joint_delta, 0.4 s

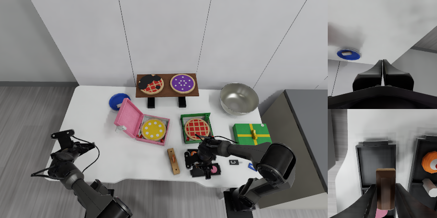R joints 47 92 -37 -1 41 -43, 144 -150 64, 0 -1 -100, 100 5 0, 20. L joints 51 46 -25 -35 44 52, 194 400 201, 62 18 -77, -28 96 0, 0. Camera -131 37 982, 54 -1 -84, -1 -100 0

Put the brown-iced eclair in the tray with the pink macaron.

R541515512508476532495
